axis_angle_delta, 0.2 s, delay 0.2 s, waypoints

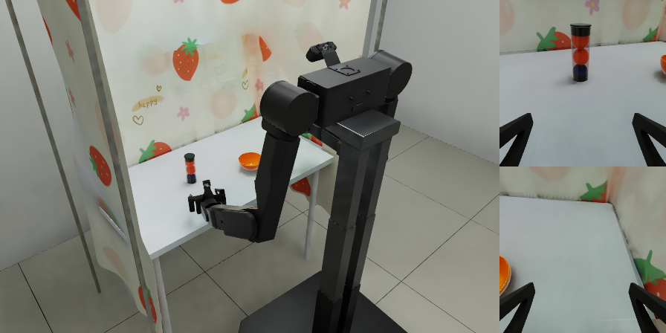R 613 -274 175, 84 -9 -53, -3 -99 13, 99. L 543 247 76, 95 -27 -16, -27 -96 1, 99. Base. Camera -623 870 1104, 67 -49 -56, -59 -81 0

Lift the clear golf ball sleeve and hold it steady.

left position: 0.0 0.0 0.0; rotation: -0.71 -0.19 0.68 0.2; gripper: 9.9
base: 2.0 -0.3 -0.1
